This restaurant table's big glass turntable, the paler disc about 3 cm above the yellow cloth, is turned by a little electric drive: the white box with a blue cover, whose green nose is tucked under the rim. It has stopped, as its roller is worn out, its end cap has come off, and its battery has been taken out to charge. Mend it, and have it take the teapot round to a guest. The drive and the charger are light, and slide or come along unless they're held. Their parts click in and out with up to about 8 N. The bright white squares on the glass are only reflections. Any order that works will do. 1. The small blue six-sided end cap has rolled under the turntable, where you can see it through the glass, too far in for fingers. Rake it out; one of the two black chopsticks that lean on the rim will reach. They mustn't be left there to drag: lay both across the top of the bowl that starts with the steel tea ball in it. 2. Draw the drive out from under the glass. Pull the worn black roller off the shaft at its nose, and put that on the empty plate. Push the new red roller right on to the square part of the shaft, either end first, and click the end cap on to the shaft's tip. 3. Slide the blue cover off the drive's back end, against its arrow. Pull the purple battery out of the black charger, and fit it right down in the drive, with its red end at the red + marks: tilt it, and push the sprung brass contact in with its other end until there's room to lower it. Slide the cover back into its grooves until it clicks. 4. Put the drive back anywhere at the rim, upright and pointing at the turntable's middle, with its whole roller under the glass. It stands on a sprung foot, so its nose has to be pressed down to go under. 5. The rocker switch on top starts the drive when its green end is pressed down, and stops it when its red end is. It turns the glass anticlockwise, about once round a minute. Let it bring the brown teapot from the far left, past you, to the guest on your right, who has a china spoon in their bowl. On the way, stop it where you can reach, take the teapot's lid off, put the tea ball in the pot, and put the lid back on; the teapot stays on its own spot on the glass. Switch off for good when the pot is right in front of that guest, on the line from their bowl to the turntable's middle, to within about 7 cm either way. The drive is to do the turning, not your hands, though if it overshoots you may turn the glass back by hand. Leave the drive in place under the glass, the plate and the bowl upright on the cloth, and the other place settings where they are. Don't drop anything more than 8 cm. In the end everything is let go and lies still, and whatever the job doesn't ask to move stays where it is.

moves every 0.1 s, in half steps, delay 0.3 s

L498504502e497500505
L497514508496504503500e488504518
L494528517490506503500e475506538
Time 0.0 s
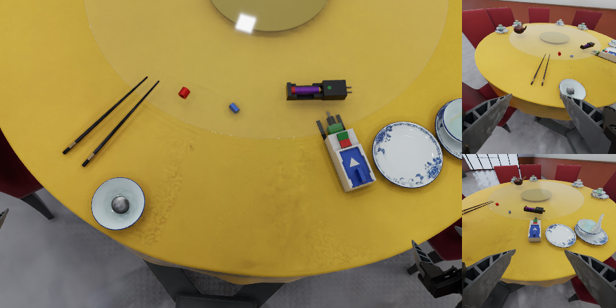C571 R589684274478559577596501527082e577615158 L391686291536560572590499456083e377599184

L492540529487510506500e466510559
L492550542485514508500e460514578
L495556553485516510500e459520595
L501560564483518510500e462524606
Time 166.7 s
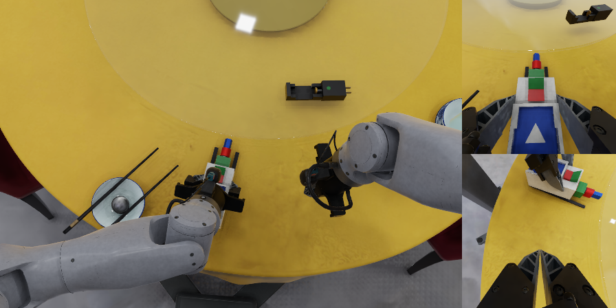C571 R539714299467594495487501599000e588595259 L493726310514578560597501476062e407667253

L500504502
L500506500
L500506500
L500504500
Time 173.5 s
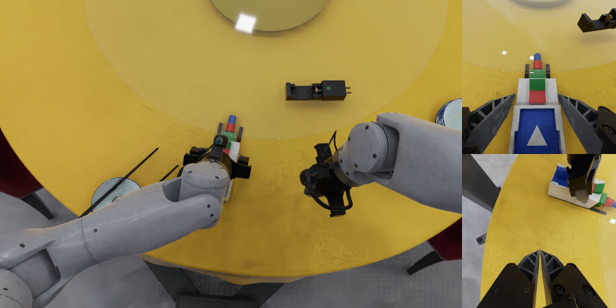C571 R539714299467594495487501599000e588595259 L496729327512581557598500479073e417667259

L499474504
L498472502
L500474502
L500474502
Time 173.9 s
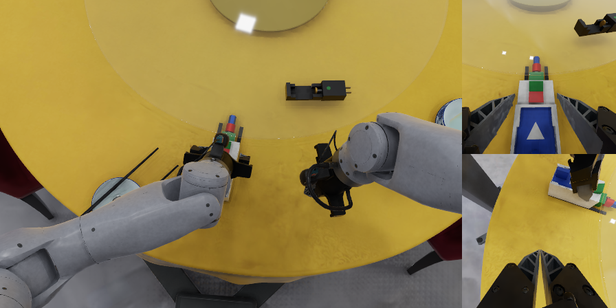C571 R539714299467594495487501599000e588595259 L496725326512581557598500479073e416667259

L498472502
L501472504
L501472504
L500470502
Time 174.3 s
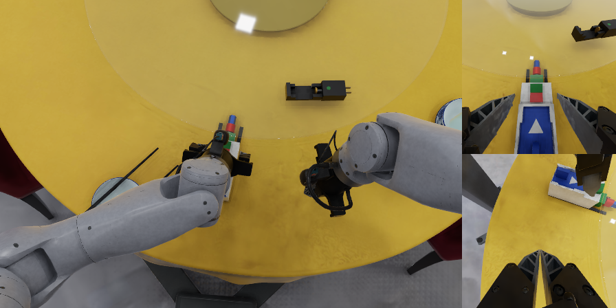C571 R539714299467594495487501599000e588595259 L496720326512581557598501479073e416667259

L500474502
L500474502
L498472502
L501472504
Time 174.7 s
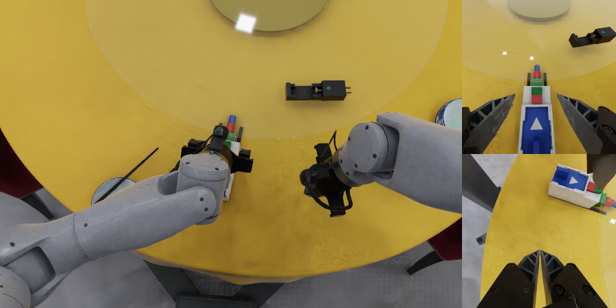C571 R539714299467594495487501599000e588595259 L496715326512581557598501479073e416666260

L501484504
L500494502
hold
hold
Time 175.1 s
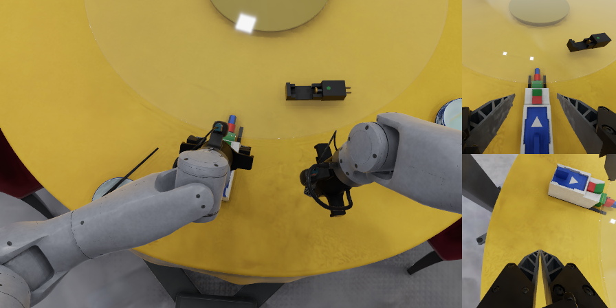C571 R539714299467594495487501599000e588595259 L496710327512581557598501479073e416666261

L494502499498498498500e492498499
L475508495493492495500e477494497
L448516491489484491500e457486496
L425520484483476490500e438476492
L404524477478470489500e426468488
